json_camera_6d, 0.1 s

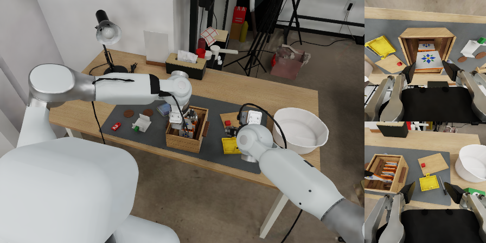R 228 41 991, 10 -1 99, 99 13 -10, 75. L 10 -6 1070, 10 29 95, -98 -14 15, 66. Camera 968, 0 -66 -75
{"right": {"position": [0.228, 0.041, 0.991], "rotation": [0.130, -0.991, -0.022, 0.986, 0.132, -0.101], "gripper": 0.075}, "left": {"position": [0.010, -0.006, 1.070], "rotation": [-0.176, 0.947, -0.270, -0.979, -0.140, 0.147], "gripper": 0.066}}

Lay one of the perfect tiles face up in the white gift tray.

{"right": {"position": [0.228, 0.041, 0.991], "rotation": [0.129, -0.991, -0.022, 0.986, 0.131, -0.102], "gripper": 0.075}, "left": {"position": [-0.007, -0.022, 1.058], "rotation": [0.059, 0.960, -0.272, -0.989, 0.093, 0.115], "gripper": 0.025}}
